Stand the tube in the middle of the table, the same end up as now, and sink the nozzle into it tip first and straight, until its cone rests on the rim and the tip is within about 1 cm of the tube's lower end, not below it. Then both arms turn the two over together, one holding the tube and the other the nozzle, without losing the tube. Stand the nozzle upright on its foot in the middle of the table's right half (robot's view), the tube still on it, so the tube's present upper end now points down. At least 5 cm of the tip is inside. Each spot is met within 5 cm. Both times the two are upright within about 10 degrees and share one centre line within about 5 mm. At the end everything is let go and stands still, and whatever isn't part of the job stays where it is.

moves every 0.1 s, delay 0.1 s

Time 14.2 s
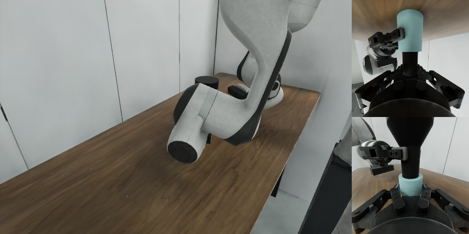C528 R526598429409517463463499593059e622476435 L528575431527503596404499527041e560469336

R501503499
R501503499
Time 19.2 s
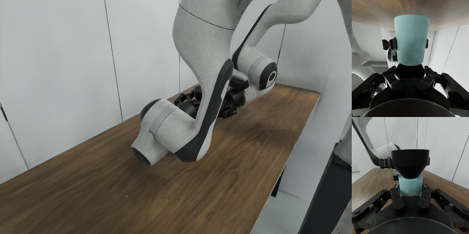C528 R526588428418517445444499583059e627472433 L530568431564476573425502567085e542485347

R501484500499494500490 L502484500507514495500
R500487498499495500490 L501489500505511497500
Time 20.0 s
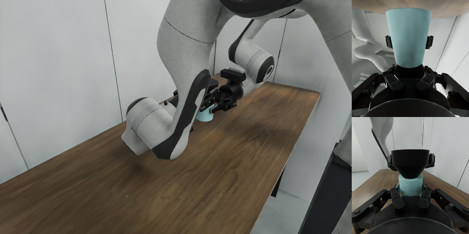C528 R526583428423517438438499578059e629472433 L530563432573466559438500578085e537491349

R500496500
R500497500
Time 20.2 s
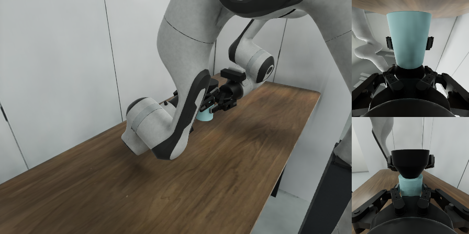C528 R526583428423516438438499578059e629471433 L530563431574466559438500578085e537491349

hold
hold
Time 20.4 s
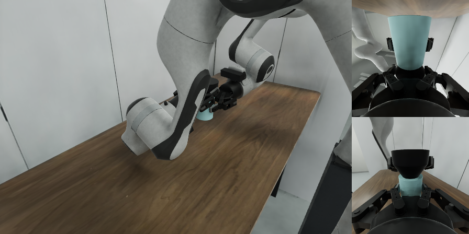C528 R526582428423516438438500578059e629471433 L530563431574466559438500578085e537491349

hold
hold
L500500500500500500460
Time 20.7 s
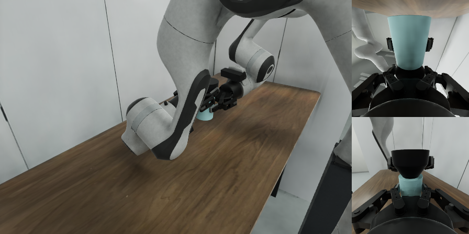C528 R526582428423516438438500578059e629471433 L530563431574466559438500578085e537491349

L500500500500500500460
R501500504503500503490 L503500502503500503460
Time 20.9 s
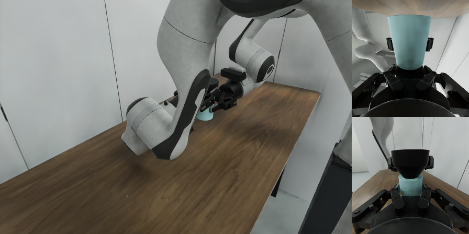C528 R526582428423516438438500578059e629471433 L530563431574466559438500578080e537491349

R503500508507500505490 L507500505507499505460
R506499515511499509490 L512501509511499509460
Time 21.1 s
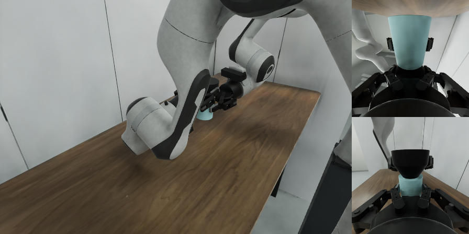C528 R526582430422516439438493578059e629471433 L532562432575466558437494578079e537491350

R508499520514499512490 L515501511515500511460
R509498525518498516490 L520503513519500516490
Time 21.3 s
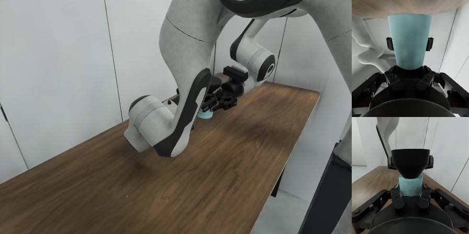C528 R528582434422516440438480576059e630471434 L535562434577467555438480576079e538491351

R510498528522498518490 L522505515522499518490
R511497529523498519490 L523506516522499519490
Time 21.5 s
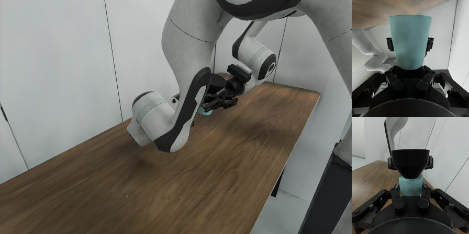C528 R530581440420515441441459569059e631471435 L539563437581469550441459570079e539492353

R511496529522499519490 L523507517522499519490
R511495528522498519490 L522509517522499519490
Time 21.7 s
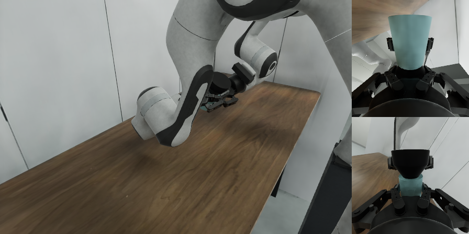C528 R532580446419513443448440560059e632471437 L544564440585473546448440561079e540492354

R512495527522498519490 L522510517522499519490
R513494526522498520490 L522511518522499519490
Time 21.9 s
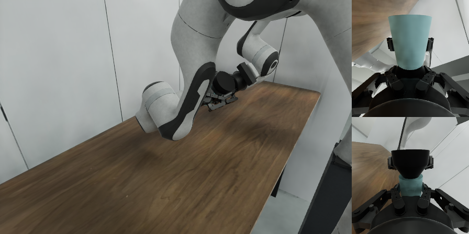C528 R535579452418511444456424548059e633472439 L549566444588478543457424549079e542492356

R513494526522498520490 L522512519522499520490
R514494525521497520490 L521513520522498520490
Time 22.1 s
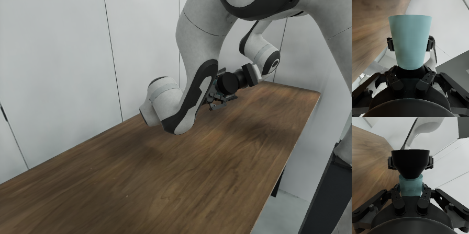C528 R537578456417509445465414537059e634472441 L552567447590482541466414538079e544492357

R514493524521498520490 L520513520521498520490
R515493523521498521490 L519514521521499520490
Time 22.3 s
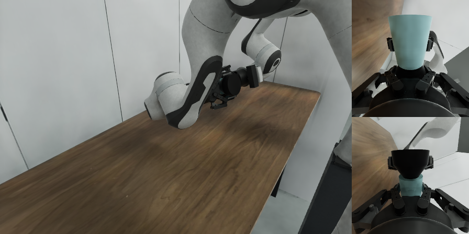C528 R540576462417505444482403518059e634474444 L557570452591491540483403519079e547491359

R516493523522498520490 L519515522521499520490
R516493522521497520490 L518515524521499520490
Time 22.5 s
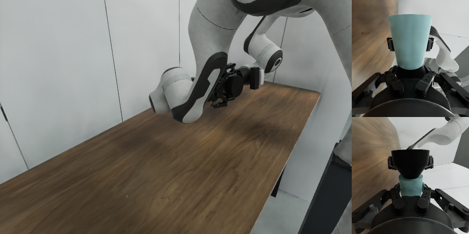C528 R544574467417502444497400501059e635475447 L561573457592499539498400502079e549490360

R517493521521497521490 L517516524521498521490
R519494519520498522490 L516516525521498521490
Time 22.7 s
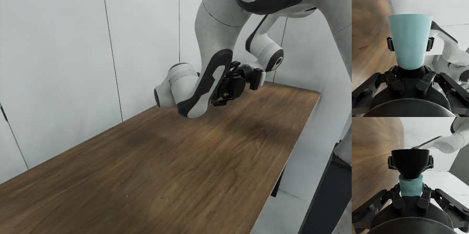C528 R546573471418500443508401489059e635476449 L564575460591505540510401490079e551490361

R520495518520498521490 L516516525520498520490
R521496518521498521490 L515515526521498520490
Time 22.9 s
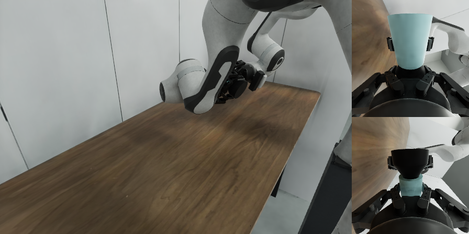C528 R552572476419494441528409471059e636478453 L568579467589514543529409471079e555489363

R520496517521497521490 L514515527521497521490
R521497517520497521490 L513515528520497521490
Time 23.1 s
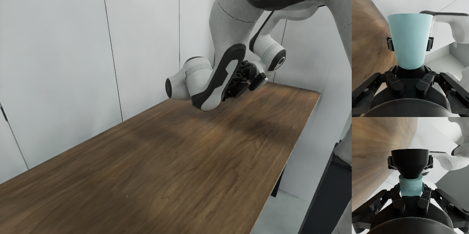C528 R556570480421492439542420457059e637480456 L571582472586521547543420458079e557488364

R523499516520497522490 L513515528520498521490
R523500516520497522490 L513514529520498521490
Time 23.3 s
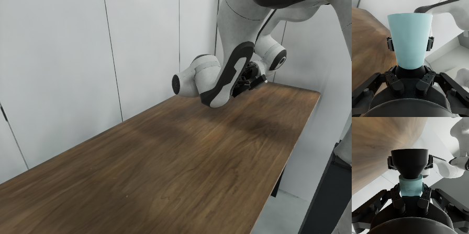C528 R561570483424489436554435447059e638483459 L573585478581527552555435447079e560488365

R523501516520497521490 L512513530520498521490
R524503516521498521490 L511513531520498521490
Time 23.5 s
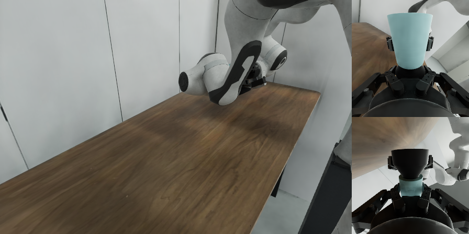C528 R565570486427487433564454439059e639485463 L576587484576531558565454440079e563488366

R524504516521498522490 L511512531520498521490
R521506514517498519490 L509511527517498518490
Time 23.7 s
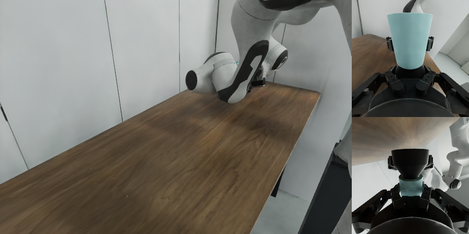C528 R569570489429486431570469435059e640487465 L577589489572533561570469435079e564489368

R518506512514498516490 L508509523514498515490
R511504508510498512490 L504506516511499511490
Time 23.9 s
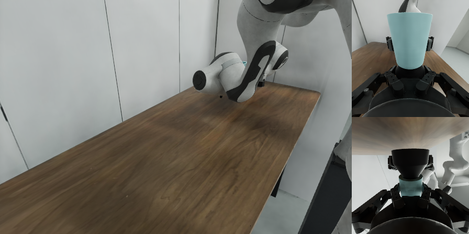C528 R575572492433485428574491433059e641491469 L580591495565535567574490433079e567490370

R508503506507498508490 L503504513508498508490
R504503503504499504490 L501502507504499504490
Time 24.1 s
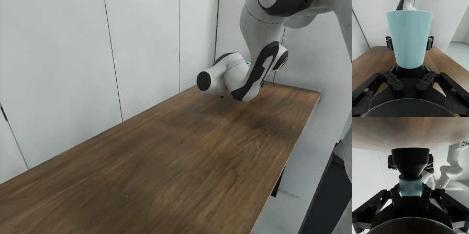C528 R576572493435485426575499434059e641492470 L580592497562535570575499434079e568491371

R501503502 L501501503
hold
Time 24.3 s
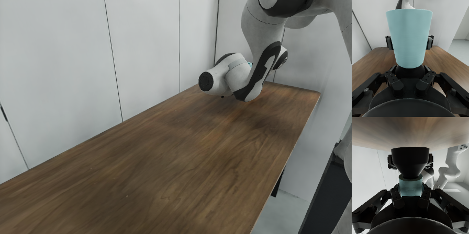C528 R577572494435485426575500434059e642493471 L580592498562535570575500434079e568491371

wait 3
R500504500 L500501501
R500506500 L500503500
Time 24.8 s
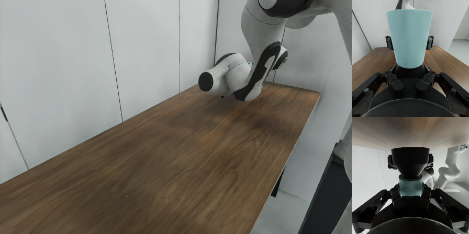C528 R577573494435485426575500434059e642493471 L580592498562535570575500434079e568491371

R500507500500500500526 L500504500
R500505500500500500526 L500504500
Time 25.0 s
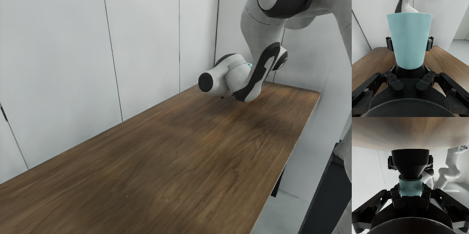C528 R577574493435485426575500434059e641493471 L580593497562535570575500434079e568492372

R500498501500500500526 L500509501
R501493500500500500519 L500514501
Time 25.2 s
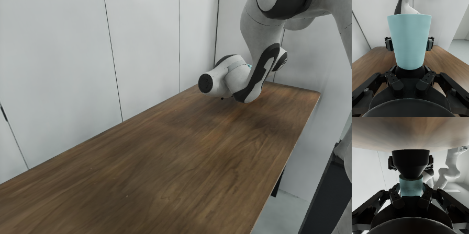C528 R577575494435485426575500434075e641494471 L580594497562535570575500434079e567493372

R501485500500500500510 L500519501
R501481500 L499518502
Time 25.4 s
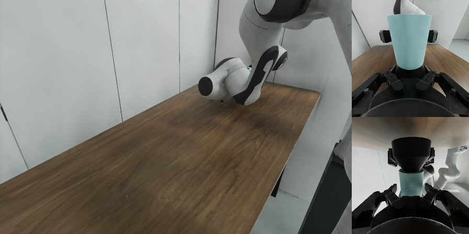C528 R577573494435485426575501434084e642493471 L581598497562535570575500434079e567494373

R501479500 L499512502
R501482501 L500508502
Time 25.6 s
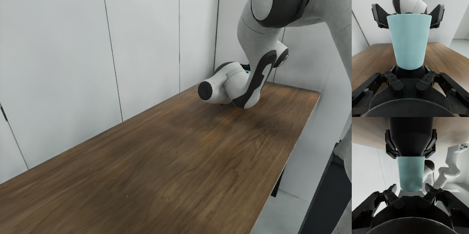C528 R577568494435486425575501434085e643490469 L580602497562535570575500434079e566497375

R501489500 L500504501
R501491500 L500502501
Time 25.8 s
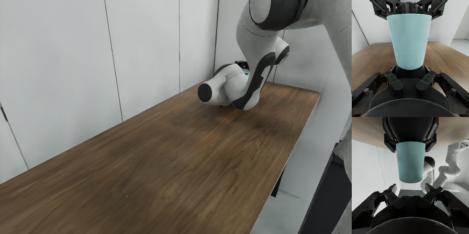C528 R577566494435486425575501434085e643489468 L580603497562535570575500434079e566497375

R500491499 L500502501
R500489500
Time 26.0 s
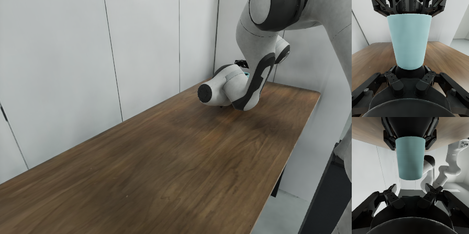C528 R577564494435486425575501434085e644488467 L580603497562535570575500434079e566498375

R501490500 L500502501
R501494500 L500503501
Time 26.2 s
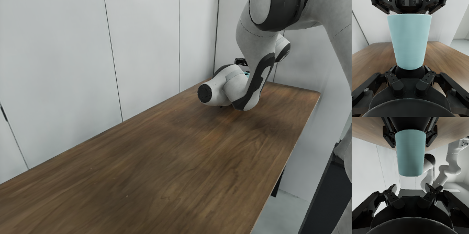C528 R577562494435486425575501434085e644487467 L580603498562535570575500434079e566498375

R501495500 L500503500
R500493500 L500504500
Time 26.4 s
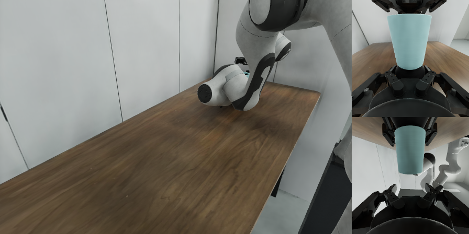C528 R578561494435486425575501434085e644486466 L580603498562535570575500434079e566498375

R500492500 L500504500
R500494500 L500504500
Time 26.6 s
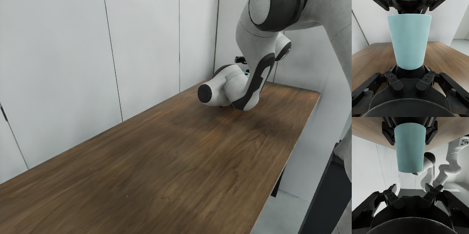C528 R577560494435486425575501434085e644486466 L580603498562535570575500434079e566498375

L500504500
L500504500
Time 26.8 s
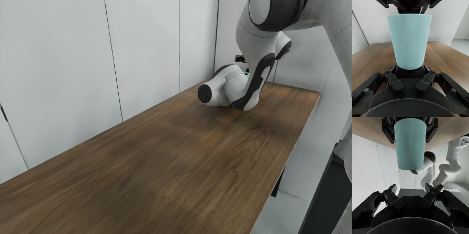C528 R577559494435486425575501434085e645485465 L580603498562534570575500434079e566498375

L500504500
L500504500
L500504500
L500504500
L500504500
L500504500
L500504500
L500504500
L500504500
L500504500
L500502500500500500514
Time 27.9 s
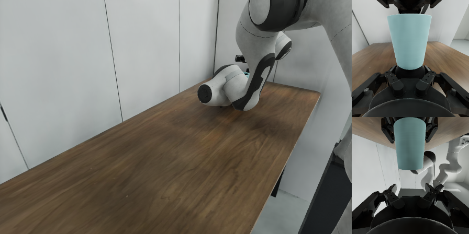C528 R578559494435485426575500434085e645485465 L580603498562534570575500434079e566498375

L500499500500500500506
L499499499500500500506
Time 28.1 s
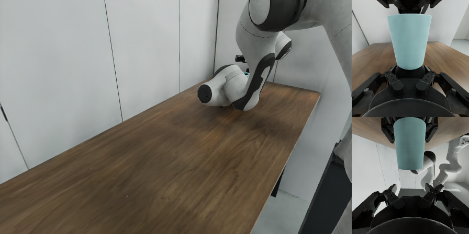C528 R578559494435485426575500434085e645485465 L580603498562534570575500434084e566498375

L497497498
L491492490
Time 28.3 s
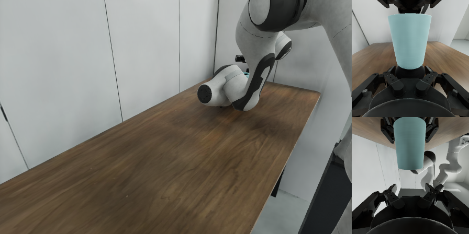C528 R578559494435485426575500434085e645485465 L580603498562534570575500434085e566498375

L486488482
L480482475
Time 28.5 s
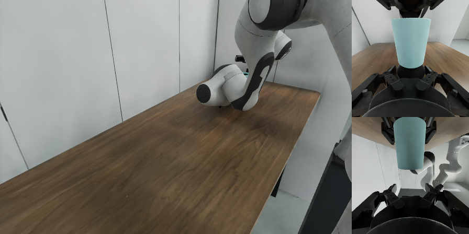C528 R578559494435485426575500434085e645485465 L578602496562534571575500434085e565496374

L478479473
L482479476
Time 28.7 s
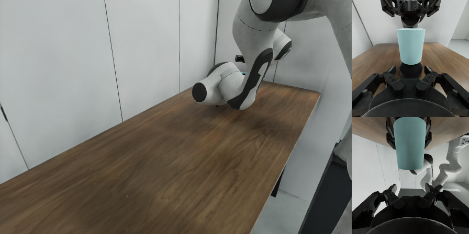C528 R577559494435485426575500434085e645485465 L572597490562534571575501434085e564491369

L486480479
L492486487
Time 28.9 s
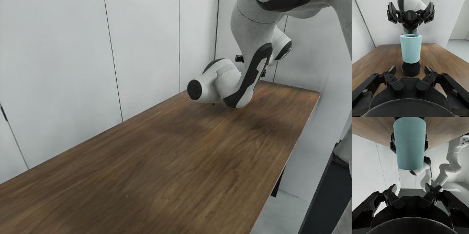C528 R577559494435485426575500434085e645485465 L569593485562534571575501434085e563487366

L494490491
L498496495
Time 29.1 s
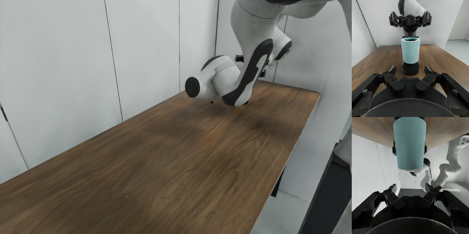C528 R577559494435485426575500434085e645485465 L567591484562534571575501434085e563485364

L500499497
hold
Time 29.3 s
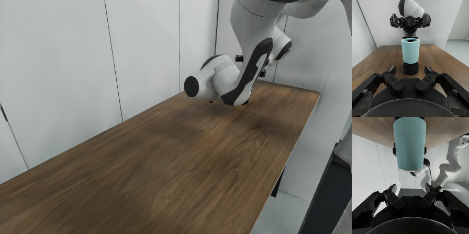C528 R577559494435485426575500434085e645485465 L567591483562534571575500434085e563485364

hold
hold
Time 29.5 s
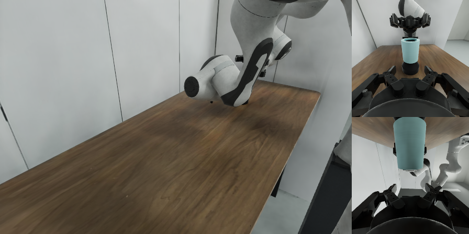C528 R577559494435485426575500434085e645485465 L567591483562534571575500434085e563485364

hold
hold
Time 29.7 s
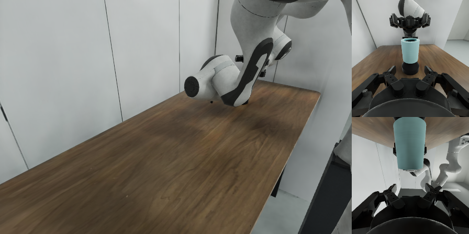C528 R577559494435485426575500434085e645485465 L567590483562534570575500434085e563485364

hold
hold
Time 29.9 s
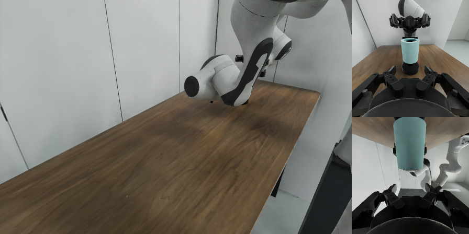C528 R577559494435485426575500434085e645485465 L567590483562534570575500434085e563485364

hold
hold
